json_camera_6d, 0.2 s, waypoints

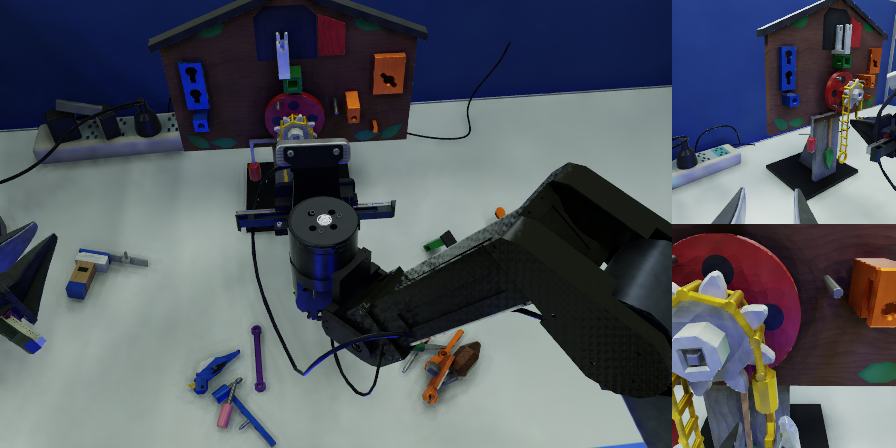R -28 -64 714, -10 -71 70, 100 -7 7, 16. L -281 15 573, 53 -71 47, 85 40 -36, 23. Camera 618, 0 -68 -73
{"right": {"position": [-0.028, -0.064, 0.714], "rotation": [0.003, -0.702, -0.712, 0.995, -0.066, 0.069], "gripper": 0.016}, "left": {"position": [-0.281, 0.015, 0.573], "rotation": [-0.067, -0.583, -0.810, 0.847, 0.396, -0.355], "gripper": 0.023}}

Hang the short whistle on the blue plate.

{"right": {"position": [-0.028, -0.073, 0.704], "rotation": [0.028, -0.686, -0.727, 0.995, -0.051, 0.086], "gripper": 0.015}, "left": {"position": [-0.281, 0.015, 0.573], "rotation": [-0.064, -0.584, -0.809, 0.849, 0.394, -0.352], "gripper": 0.022}}
